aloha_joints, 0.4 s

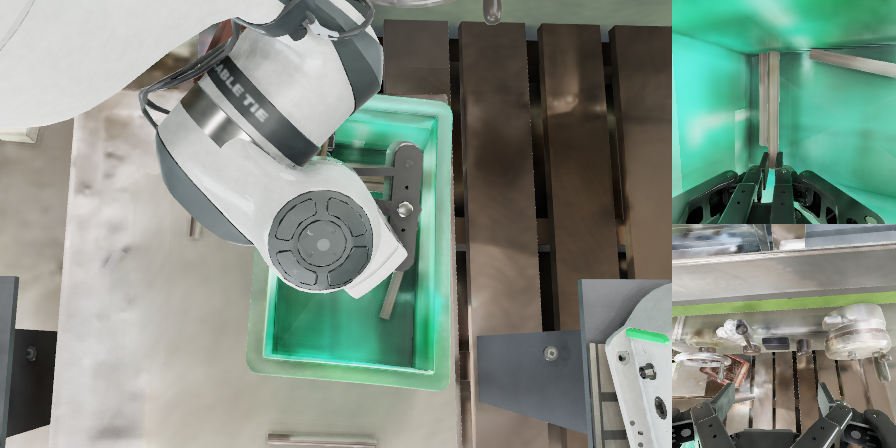R joints -2 -65 -10 -162 -5 126 -5, 346 -493 467, 49 2 -87, -4 -100 -4, 89. L joints -55 27 -14 -135 70 154 -40, 188 -25 56, 34 -2 -94, -94 6 -34, 12. Camera 1 -7 809, 18 -5 -98, 0 -100 5
[-0.964, 0.471, -0.243, -2.358, 1.223, 2.687, -0.704, 0.13, -0.042, -1.136, -0.179, -2.827, -0.083, 2.202, -0.088, 1.00]

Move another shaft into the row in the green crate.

[-0.987, 0.537, -0.236, -2.302, 1.244, 2.675, -0.738, 0.00, -0.042, -1.136, -0.179, -2.827, -0.083, 2.202, -0.088, 1.00]
